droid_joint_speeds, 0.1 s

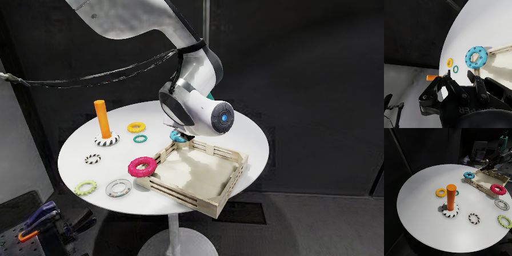R joints -9 33 -2 -112 80 112 111, 631 87 164, 26 87 -43, 18 -48 -86, 55. Camera 184 -484 528, 61 64 -48, 72 -69 -1

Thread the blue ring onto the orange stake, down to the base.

[-0.14, 0.27, 0.03, 0.08, 0.35, -0.06, 0.16, 0.38]
